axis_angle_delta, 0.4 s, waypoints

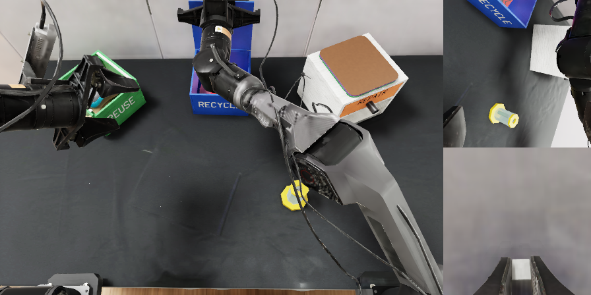R 598 12 245, 99 -6 -9, -6 -100 0, 12. L 288 171 292, 44 -62 -65, 35 -55 76, 78. Camera -1 -5 718, 44 3 -90, 0 -100 -3

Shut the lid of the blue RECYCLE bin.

right position: -7.4 0.6 -1.7; rotation: 0.14 0.99 -0.09 4.6; gripper: 0.8
left position: 0.0 0.0 0.0; gripper: 7.9
